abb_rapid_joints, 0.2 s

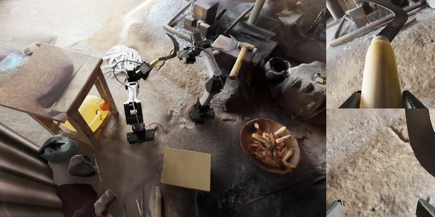R joints 9 81 101 -78 -18 -81, 315 -209 335, 51 29 -81, 86 -18 48, 58. L joints -3 74 52 11 47 31, 343 45 319, 48 -87 -13, -83 -41 -38, 32. Camera -560 301 1280, 49 -19 -85, -37 -93 0
T_ROB_R: MoveAbsJ [9.3,81.1,100.8,-77.8,-17.8,-80.6], vmax, fine, tool0;
T_ROB_R: g_MoveTo 57.8;
T_ROB_L: MoveAbsJ [-2.5,74.0,52.4,10.6,47.0,30.7], vmax, fine, tool0;
T_ROB_L: g_MoveTo 31.8;

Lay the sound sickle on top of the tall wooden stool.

T_ROB_R: MoveAbsJ [6.5,77.9,99.3,-76.0,-16.1,-79.1], vmax, fine, tool0;
T_ROB_R: g_MoveTo 57.5;
T_ROB_L: MoveAbsJ [-0.8,71.1,58.9,3.3,43.4,28.3], vmax, fine, tool0;
T_ROB_L: g_MoveTo 0.0;
